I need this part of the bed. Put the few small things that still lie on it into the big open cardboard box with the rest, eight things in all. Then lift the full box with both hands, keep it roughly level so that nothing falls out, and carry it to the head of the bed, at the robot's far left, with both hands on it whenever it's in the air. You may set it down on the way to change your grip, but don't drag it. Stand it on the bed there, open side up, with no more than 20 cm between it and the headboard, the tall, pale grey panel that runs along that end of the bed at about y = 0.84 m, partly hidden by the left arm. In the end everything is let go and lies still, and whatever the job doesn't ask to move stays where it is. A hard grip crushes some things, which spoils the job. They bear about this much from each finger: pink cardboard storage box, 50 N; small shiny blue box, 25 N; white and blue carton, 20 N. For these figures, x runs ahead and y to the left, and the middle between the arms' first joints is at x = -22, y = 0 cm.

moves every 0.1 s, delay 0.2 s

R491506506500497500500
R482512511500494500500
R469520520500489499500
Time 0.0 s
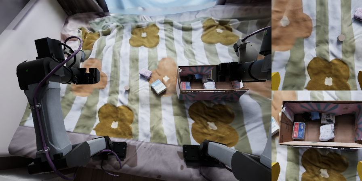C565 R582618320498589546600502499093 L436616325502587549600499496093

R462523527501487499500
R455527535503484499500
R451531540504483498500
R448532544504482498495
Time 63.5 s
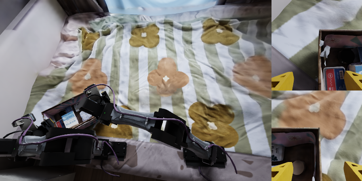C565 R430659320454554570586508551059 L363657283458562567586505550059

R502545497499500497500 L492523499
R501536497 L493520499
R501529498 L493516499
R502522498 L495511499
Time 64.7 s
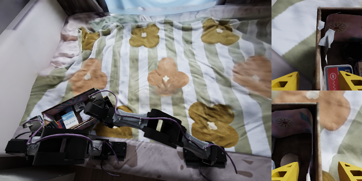C565 R430673320454555570586507551043 L362668284457561567586506550042

R500503499499499499488 L499499500500500500488
R500503499499499499488 L499499500500500500488
R499503498499499499488 L499499500500500500488
R499503498499499500488 L499499500500500500488
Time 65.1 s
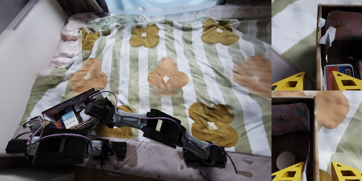C565 R430674320455555570586506550025 L362668283457561566586505551024

R499503498499499500490 L499499500500500500490
R499503498499499500492 L499498499500500501492
R500503499 L498498498
R502503500 L498498499
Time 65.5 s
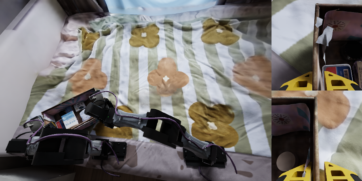C565 R430674319454555570586507551008 L363668284458562567586504550008

R502503500 L498498500
R502503500 L498498499
R502503500500500498496 L498498499499500501495
R502503500 L498498499499500501495
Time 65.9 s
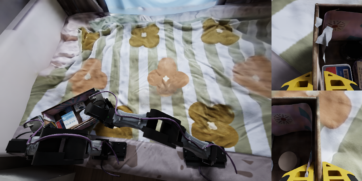C565 R430674319454555570586507551005 L363668284458562567587504550007

R502503501 L498498500499500501495
R502503500500500498504 L498498499499500501504
R502503500 L498498499
R502502500 L498498499
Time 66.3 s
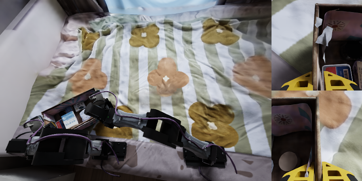C565 R429674319454555570586508550004 L363668284458562567586504550007

R502503500 L498498499
R502503500 L498498499
R502503500 L498499499
R502502501 L498499500
R502502501
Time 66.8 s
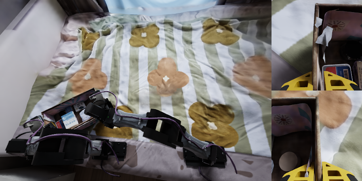C565 R429674319454555569586509550004 L363668284458562567586504550007

R502502501 L498499500
R502502501 L498499499
R502502501 L498499499
R502502501 L499499500
R502502500
R502502501
L498499499
R501493501 L499491499
R501486500 L499484500
R498477500 L497475500
R497468501 L495467501
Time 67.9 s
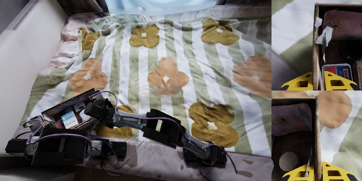C565 R429674319454555569586509551004 L362668283459563566587504550007

R490468502503501499500 L487468502504500502500
R485474501504501499500 L482474502505500503500
R482482501504501499500 L479484502506501502500
R482489500504501498500 L479493502506501500500
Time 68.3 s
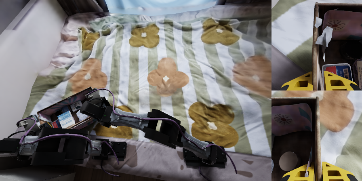C565 R426668319453556568585509552004 L360662283458564564586505551007

R484492499505502498500 L480497501506501500500
R486493500505502498500 L481496502507501501500
R491496501505503499500 L486497504507502502500
R494498502505503499500 L489499505507502503500
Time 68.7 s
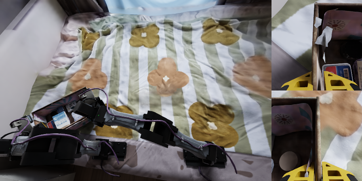C565 R419668318452557567584508553004 L353663282459565564586504551007

R499499502505503499500 L493500506508502503500
R500499503505503500500 L496500506508502503500
R501499503505503500500 L497499506507502503500
R502503503505503500500 L498502506507502503500
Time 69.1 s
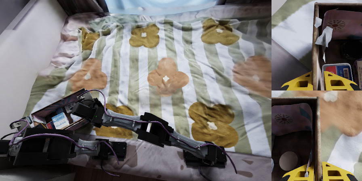C565 R416671318453557567584507553004 L350666281459565564586504552007

R503505504504503500500 L499503506507502503500
R503507504504503499500 L500504506507502503500
R504507504503502499500 L501504505506501503500
R504507504503502499500 L501503505506501502500
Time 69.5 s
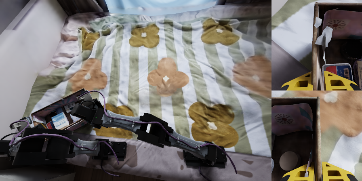C565 R416671318453555569585507553004 L349667282459564565586504551007

R504506504502502499500 L501503505506501502500
R504506503502502499500 L502503505505501501500
R504506502502502498500 L502503505505501501500
R504506502 L502502505505501501500
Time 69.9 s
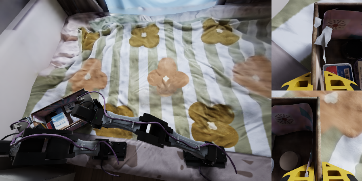C565 R415671318452554569585506553004 L349667282458563565586504551007

R504506502 L502502505505501501500
R504506502 L502501505504502501500
R504506502 L501500504503501500500
R504506502 L501500503
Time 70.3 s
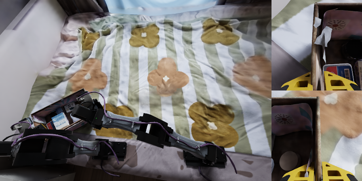C565 R415671318453553570585506553004 L349668282457561566586504552007

R504505501 L501500503
R503504501 L502501502
R503504501 L502501502
R503503501 L502501502
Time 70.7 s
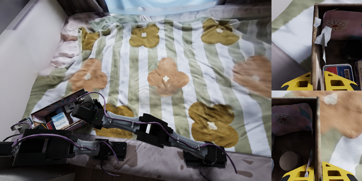C565 R415671318452553570585506553004 L349667282457560567586504551007

R503503501 L502501502
R503503501 L502501502
R503503501 L502501502
R502503501 L502501502
R502503501 L502501501
R502503501 L501501501
R502503501 L501501501
R502503501 L502501501
R502502501 L502501501
R502503501 L501501500
R502503501 L502501500
R502502501 L501501500
R502502501 L501501500
R502502501
R501502501 L501501500
R501502501 L501501500
R501502501
R501502501
R501502501500500499540 L501501500500500499540
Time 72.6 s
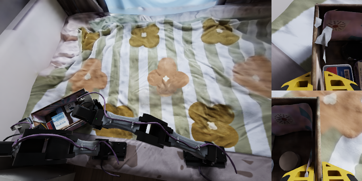C565 R415671318453553571585506552004 L349667282457559568586504551007

R501502501500500499540 L501501500500500499540
R497497500498499503540 L501501499499501500537
R494494501497499507518 L500499498498501502514
R492493500496498508511 L500499498498501502507
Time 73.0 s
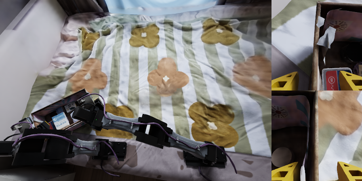C565 R418674318458554573586498551046 L349668283458559568585501552049

R490493499496497508500 L500499498
R490493499496497508500 L500499498
R490493499496497508500 L500499498
R490494499496497508500 L500499498
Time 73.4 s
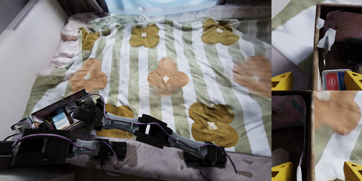C565 R418674318460554574587497550059 L349668283458559568586501552059

R491494498496497507500 L500499498
R491494498496497507500 L501499498
R491494498496497507500
R491494499496497507500
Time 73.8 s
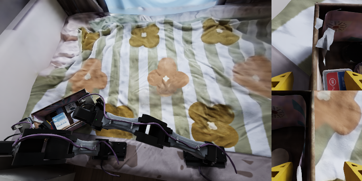C565 R418674318459554574587497550059 L349668283458559568586503551059

R491494499496497507500
R491494498496497507500
R491494498496497507500
R491494499496497507500 L499498500
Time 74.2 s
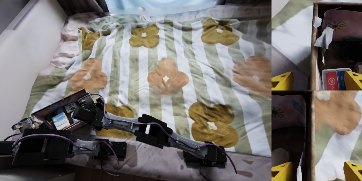C565 R418674318459554574587497550059 L349668283458560568586502551059

R491494499496497507500 L499498500
R491494499496497507500 L499498500
R491494498496497507500 L499498499
R491494498496497507500 L499498499
R491488499496497507500 L499491499
R492482499496497507500 L500485500
R492473499496497507500 L500476500
R492463499496497507500 L502471501
R492453500497497508500 L503470500
R491443499498498509500 L505471500
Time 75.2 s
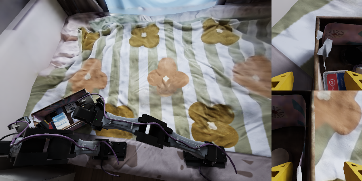C565 R419674318460555573586497550059 L348662283457559568586504551059

R485435496499497512500 L506475500500500496500
R481427493500497515500 L506479501500500496500
R480428492501497516500 L506484501500500496500
R482433493501497516500 L506487500500500496500
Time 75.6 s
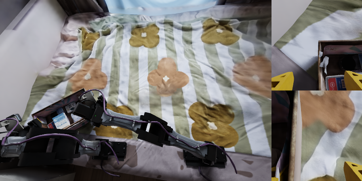C565 R422672320464560571586492550059 L348651283456558568586506551059

R482442493501497516500 L505493500500500496500
R483449493501497516500 L504498500500500497500
R482451492501497516500 L504502500
R480450492501497517500 L503503500
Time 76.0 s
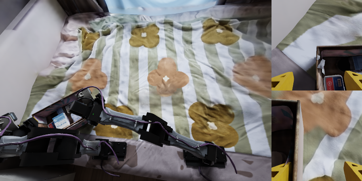C565 R422667320464561571586492550060 L349646283457559568586505551059

R480450492501497517500 L502502500
R480449492501497517500 L501502500
R481453492501497516500
R485462493501498514500
